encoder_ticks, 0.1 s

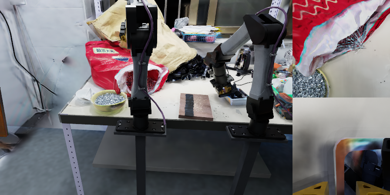R joints 21 101 57 -38 26 6, 323 -184 39, 27 -37 -89, 17 -89 42, 19. L joints 12 77 96 -83 5 11, 275 273 313, 46 1 -89, 0 -100 -1, 93. Camera -678 155 521, 88 7 -47, 8 -100 0
2288,3200,2693,1619,2345,2116,19,2185,2920,3146,1107,2107,2174,93

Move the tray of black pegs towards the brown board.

2288,3196,2692,1623,2341,2116,8,2185,2920,3146,1107,2107,2174,93
